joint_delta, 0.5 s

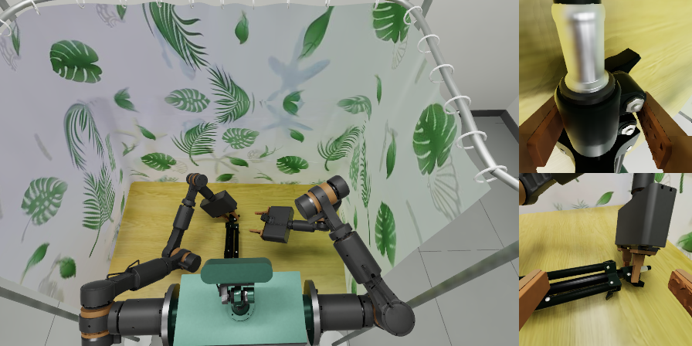R joints 22 119 -88 -101 131 -71 11, 383 -39 176, 27 90 -35, 96 -28 1, 72. L joints -125 -117 103 -73 -27 112 -32, 470 66 38, -27 -55 -79, 0 -82 57, 38. Camera -158 -48 1303, 57 -1 -82, -2 -100 0

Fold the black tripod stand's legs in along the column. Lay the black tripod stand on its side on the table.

R500500500500500500500499 L503500501495501499493516
